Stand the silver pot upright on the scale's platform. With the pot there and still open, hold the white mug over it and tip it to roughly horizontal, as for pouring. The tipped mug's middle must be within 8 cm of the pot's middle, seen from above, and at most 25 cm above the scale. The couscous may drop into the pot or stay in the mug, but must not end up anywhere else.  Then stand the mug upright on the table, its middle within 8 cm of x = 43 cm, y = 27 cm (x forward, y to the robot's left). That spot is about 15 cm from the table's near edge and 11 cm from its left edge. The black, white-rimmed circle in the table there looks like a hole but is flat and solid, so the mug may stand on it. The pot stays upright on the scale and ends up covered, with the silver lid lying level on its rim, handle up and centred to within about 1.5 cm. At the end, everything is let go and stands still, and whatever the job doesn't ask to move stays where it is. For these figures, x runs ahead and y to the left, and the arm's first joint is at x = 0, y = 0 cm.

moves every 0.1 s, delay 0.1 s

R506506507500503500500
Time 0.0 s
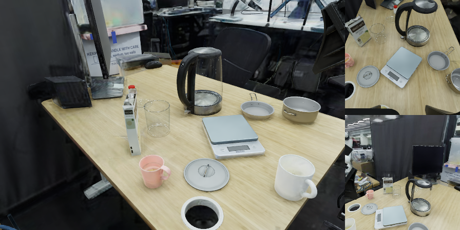C530 R576543370451565558576500565074

R512512514499506500500
R520522522498510499495
R525534524496512498495
R527542524494513496500
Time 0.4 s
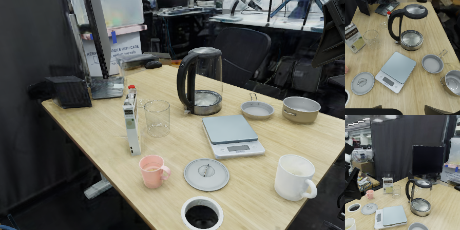C530 R580543377454561565582500558066

R527545524493514496500
R527546525492514496500
R529547525492515496500
R522539516493511497500
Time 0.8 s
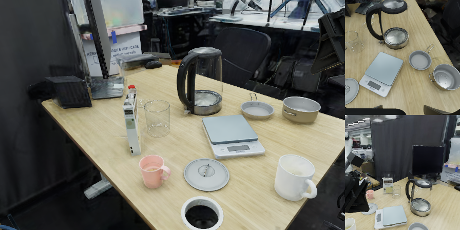C530 R587551385463562569588501547068

R522539515493511497494
R524539518493512497494
R529545523493514497500
R523541514492511497500
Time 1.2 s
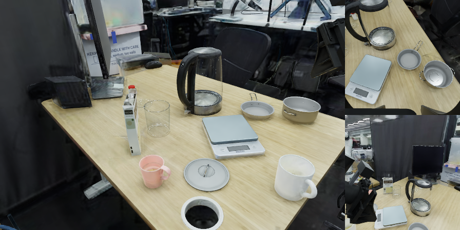C530 R594558394472563573594501535062

R523541512492511497500
R524540516493512498500
R529545521493515497500
R524542511492512497500
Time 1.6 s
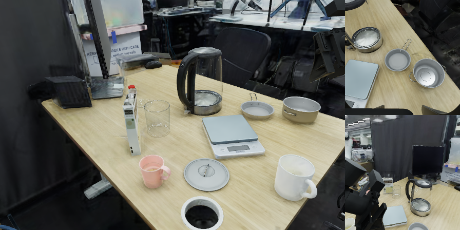C530 R598563401479564574597502526062

R524541510492512497493
R525540515493513498493
R530544521493515498500
R524537513493512498500
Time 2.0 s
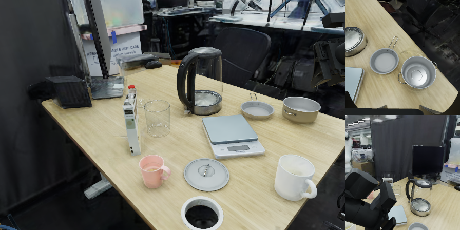C530 R605572407489566574599501514054

R523532514494512499500
R523528520496513499500
R527532527497515499500
R522527518497512499500
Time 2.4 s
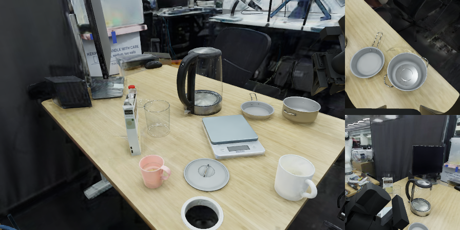C530 R611580414498569572600501502055

R521525516496511499493
R519522517497511500493
R520522519498511500500
R520523515497510499500
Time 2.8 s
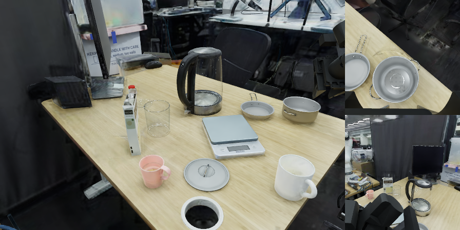C530 R617586420506570571600501491047

R517521512497509499500
R512517508498507499500
R511515506498506499500
R511515506497505500500
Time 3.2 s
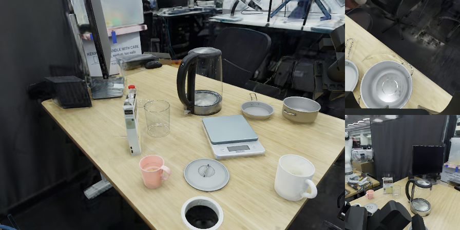C530 R620590424511571570599500484048

R511515506497505500500
R511516505497505500500
R510517504497505499500
R510518504497505499500
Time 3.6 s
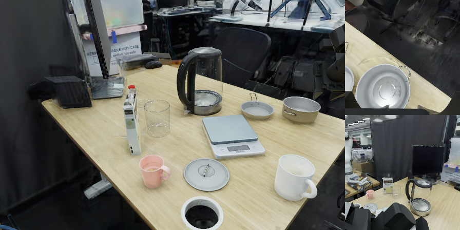C530 R622591426513571569598500481048

R510516503497504499500
R509514502497503499500
R507511501498503500500
R506511500498502500500
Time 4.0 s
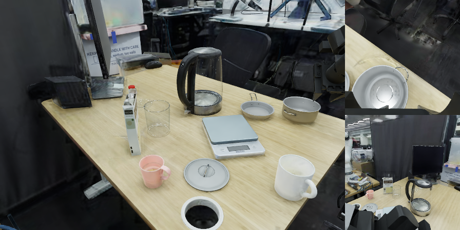C530 R623592427515571569598500479048

R506512499497502500500
R506512499497502499500
R504510498
R502506498
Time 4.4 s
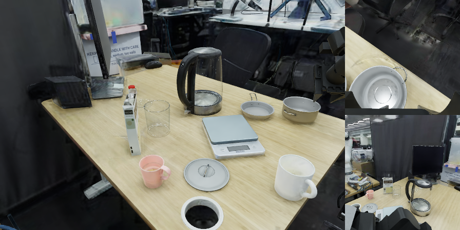C530 R624594427516572568598499478048

R501502499
R501502499
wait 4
R501505506
R503509512
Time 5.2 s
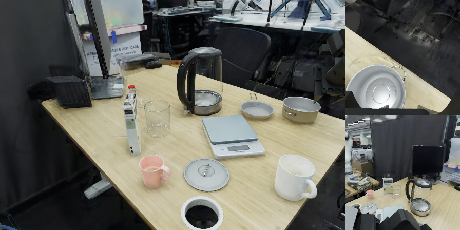C530 R625595428517572567597499477048

R504515517
R504515517
R502511515
R500508512
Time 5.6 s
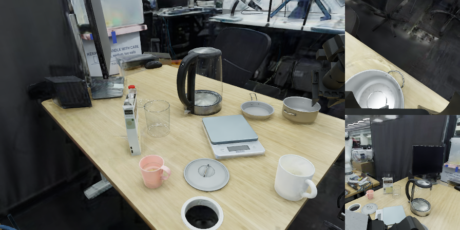C530 R626600431518573565597498475048

R498507510502498501500
R498507509502497501500
R498507506501497501500
R497507506501497501495
